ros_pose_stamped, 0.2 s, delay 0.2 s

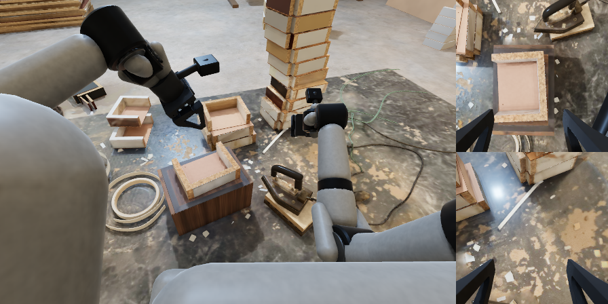R 646 -192 249, 70 -3 -71, -4 -100 0, 66. L 493 137 416, 23 -41 -88, -91 -42 -4, 63. Base. Camera 65 61 741, 69 0 -72, 0 -100 -1
right_pose: {position: {x: 0.6460, y: -0.1919, z: 0.2495}, orientation: {x: 0.925, y: -0.016, z: 0.380, w: 0.007}}
right_gripper: {position: 0.0664}
left_pose: {position: {x: 0.4931, y: 0.1374, z: 0.4157}, orientation: {x: 0.815, y: -0.526, z: 0.215, w: 0.115}}
left_gripper: {position: 0.0629}
base: {forward: 0.0000, left: 0.0000, turn_left: 0.000}

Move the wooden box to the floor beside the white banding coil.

right_pose: {position: {x: 0.6036, y: -0.1771, z: 0.2432}, orientation: {x: 0.929, y: 0.015, z: 0.370, w: -0.002}}
right_gripper: {position: 0.0659}
left_pose: {position: {x: 0.4857, y: 0.1330, z: 0.3759}, orientation: {x: 0.824, y: -0.521, z: 0.190, w: 0.112}}
left_gripper: {position: 0.0625}
base: {forward: -0.0001, left: 0.0000, turn_left: 0.000}
